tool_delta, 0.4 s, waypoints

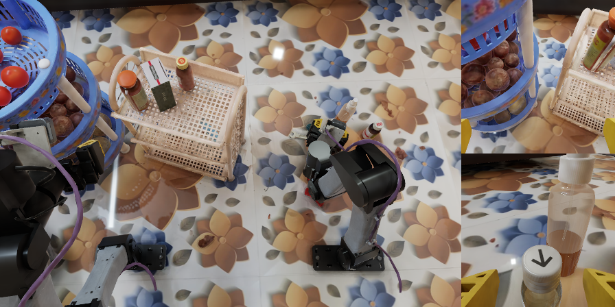R 312 928 415, 42 19 89, 90 -1 -43, 59. L -309 562 207, -9 56 83, 99 -2 13, 93. Camera 987, 0 94 33, 100 0 0

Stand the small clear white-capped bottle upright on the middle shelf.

R500500500501499499486 L500500500500500499500
